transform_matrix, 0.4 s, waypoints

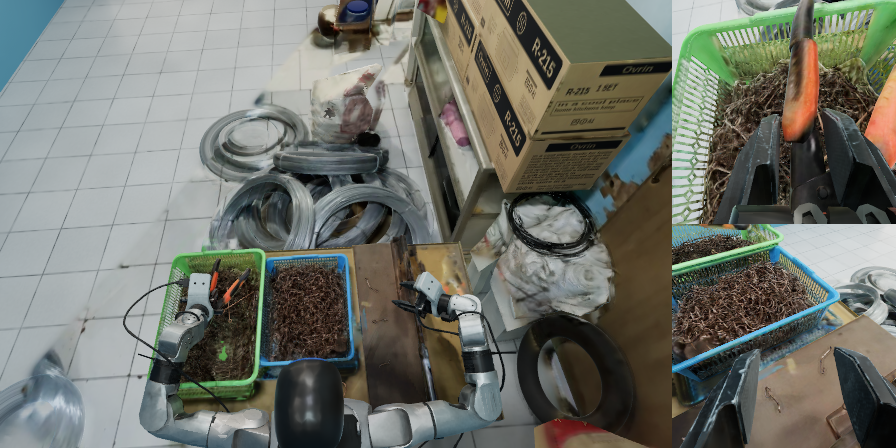R 298 -203 167, 48 79 -39, 85 -52 0, 44. L 357 288 119, 78 4 -62, -6 -99 -13, 23. Camera -99 -47 1057, 57 -1 -82, -6 -100 -3
right matrix: 0.203 0.854 0.479 0.298 0.331 -0.520 0.787 -0.203 0.922 -0.001 -0.388 0.167; gripper: 0.044
left matrix: 0.617 -0.057 0.785 0.357 -0.138 -0.990 0.036 0.288 0.775 -0.130 -0.619 0.119; gripper: 0.023

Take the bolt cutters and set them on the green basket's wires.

right matrix: 0.231 0.845 0.482 0.298 0.334 -0.535 0.776 -0.206 0.914 -0.019 -0.405 0.162; gripper: 0.046
left matrix: 0.590 0.088 0.803 0.358 -0.076 -0.983 0.164 0.316 0.804 -0.158 -0.574 0.122; gripper: 0.000
